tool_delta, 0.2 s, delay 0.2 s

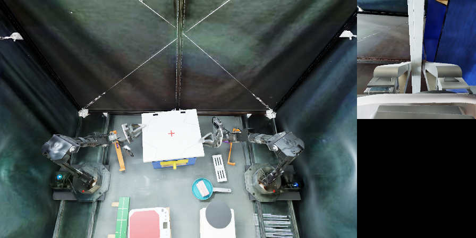R 129 1055 396, -99 0 -12, -1 -100 7, 15. L -158 1060 478, 94 2 35, 0 100 -6, 15. Camera 1238, 2 90 45, 100 -2 0

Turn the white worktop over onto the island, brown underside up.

R497559498500499534485 L502474500492500467485
